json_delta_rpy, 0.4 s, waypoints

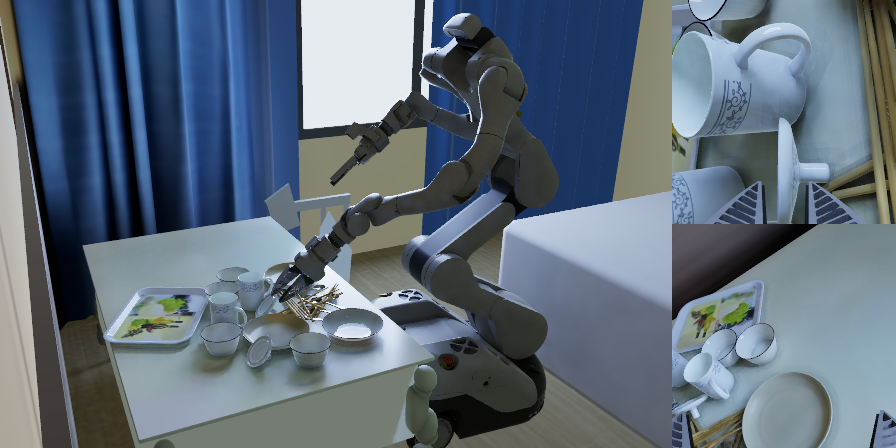R 337 -267 326, 76 1 -65, -32 -87 -38, 119. L 624 22 70, 69 -18 -70, -70 9 -71, 27. Camera 1076 1743 947, -33 -88 -34, -94 35 0

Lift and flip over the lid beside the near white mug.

{"right": {"position": {"x": -0.4, "y": 0.7, "z": -0.7}, "rotation": {"roll": 0.1, "pitch": 0.1, "yaw": 0.0}}, "left": {"position": {"x": 11.2, "y": -4.2, "z": -12.0}, "rotation": {"roll": -0.2, "pitch": 0.7, "yaw": -0.4}, "grip": 0.00}}
